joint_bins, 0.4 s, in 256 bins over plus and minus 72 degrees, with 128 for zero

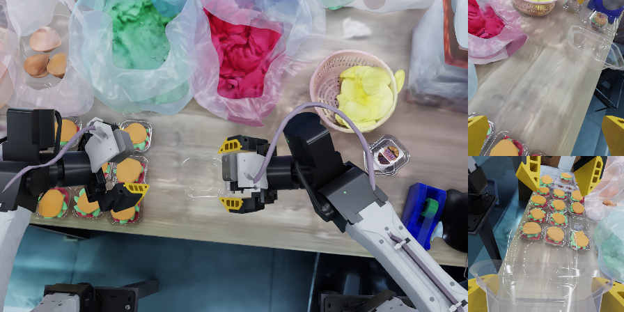R joints 35 84 68 -25 -45 -44, 253 12 248, 2 89 -46, 98 6 18, 75. L joints -2 75 69 -62 48 48, 270 179 241, 24 -75 -62, -89 -42 16, 94. Camera 107 -8 953, 25 1 -97, 3 -100 0

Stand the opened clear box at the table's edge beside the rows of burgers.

125 125 113 159 118 144 198 123 127 119 135 144 142 255
